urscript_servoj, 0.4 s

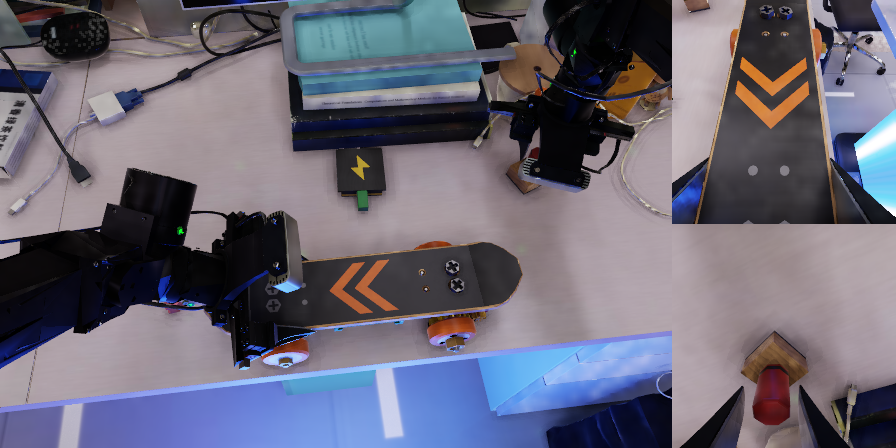R joints -1 133 120 -74 -1 -158, 464 -295 51, 1 1 -100, 37 93 1, 36. L joints -23 100 56 -14 46 53, 294 34 69, 0 -81 -58, -100 -1 1, 80. Camera 77 17 605, 49 -5 -87, -11 -99 0
servoj([-0.0111, 2.3290, 2.0975, -1.2996, -0.0221, -2.7523]) # right
rq_move(151) # right
servoj([-0.4101, 1.7495, 0.9723, -0.2479, 0.8069, 0.9241]) # left
rq_move(21) # left

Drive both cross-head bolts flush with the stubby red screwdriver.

servoj([-0.0111, 2.3287, 2.0804, -1.2816, -0.0271, -2.7618]) # right
rq_move(163) # right
rq_move(142) # left
